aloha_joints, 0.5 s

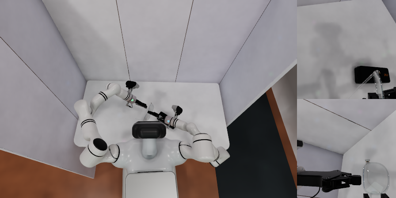R joints -3 105 -120 -93 -85 -29 -190, 340 -22 157, 53 76 -37, 7 -48 -88, 26. L joints -61 -88 129 61 75 62 -177, 380 9 174, -2 -57 -82, -53 -69 49, 0. Camera -183 6 1336, 48 -2 -88, -5 -100 -1
[-1.068, -1.537, 2.255, 1.066, 1.311, 1.078, -3.085, 0.00, -0.061, 1.835, -2.093, -1.630, -1.478, -0.498, -3.323, 0.41]

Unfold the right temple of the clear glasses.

[-1.120, -1.629, 2.240, 0.847, 1.290, 1.101, -2.951, 0.00, -0.061, 1.835, -2.093, -1.630, -1.478, -0.498, -3.323, 0.00]
